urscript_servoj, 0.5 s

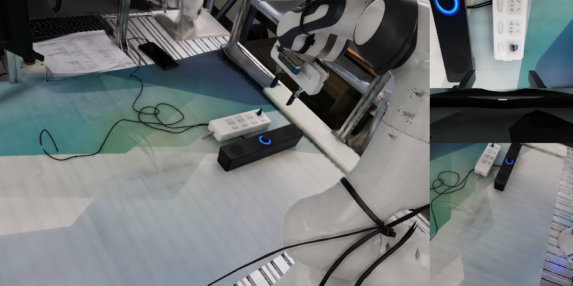R joints -44 25 7 -106 -1 132 -83, 510 -393 147, 4 2 -100, 100 -1 4, 75. Camera -32 458 771, 47 -56 -68, -55 -79 27
servoj([-0.7744, 0.4341, 0.1169, -1.8541, -0.0110, 2.3055, -1.4440])
rq_move(20)

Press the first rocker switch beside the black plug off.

servoj([-0.7661, 0.3836, 0.1032, -1.8811, -0.0428, 2.2687, -1.4247])
rq_move(0)
